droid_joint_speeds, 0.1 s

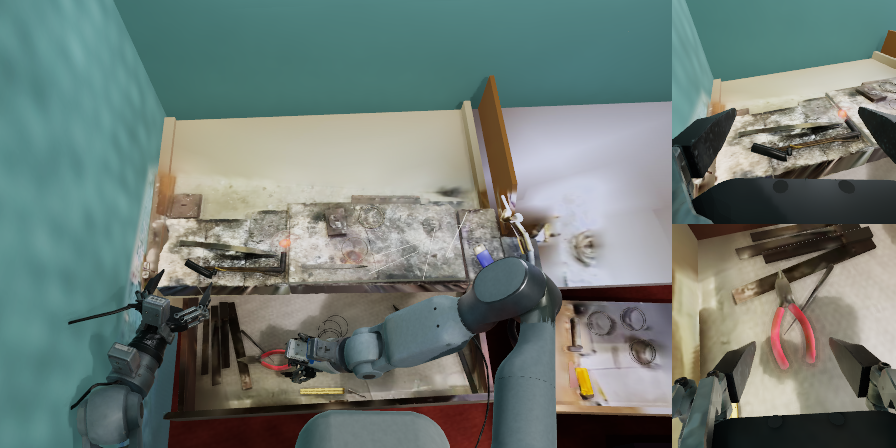R joints -159 -80 74 99 79 -4 14, 333 171 -159, 13 65 -75, 99 -10 8, 68. L joints 99 -63 -74 -134 -39 35 25, 423 339 164, 94 -24 -26, -25 -97 -1, 101. Camera 29 27 1190, 45 2 -89, 1 -100 -1

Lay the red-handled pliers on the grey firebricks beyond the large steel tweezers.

[-0.08, -0.06, 0.00, -0.10, -0.02, 0.01, -0.01, 0.32, 0.00, 0.00, 0.00, 0.00, 0.00, 0.00, 0.00, 0.00]
